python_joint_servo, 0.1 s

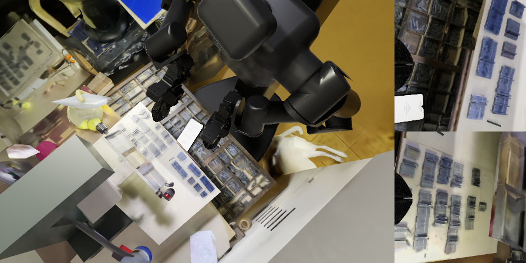R joints 22 -25 20 -148 -61 64 -61, 287 -100 58, 62 10 -78, 17 -99 0, 1. L joints 30 19 -35 -135 52 35 76, 201 90 -25, 46 13 -88, 26 -97 -1, 1. Camera 385 219 1176, -15 -16 -98, -74 67 1
right.servo_j([0.378, -0.429, 0.341, -2.591, -1.071, 1.119, -1.071])
right.gripper.move(0.001)
left.servo_j([0.529, 0.332, -0.613, -2.351, 0.905, 0.612, 1.332])
left.gripper.move(0.001)

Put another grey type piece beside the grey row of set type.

right.servo_j([0.275, -0.378, 0.419, -2.533, -1.045, 1.149, -1.074])
right.gripper.move(0.000)
left.servo_j([0.536, 0.324, -0.605, -2.353, 0.896, 0.622, 1.324])
left.gripper.move(0.000)
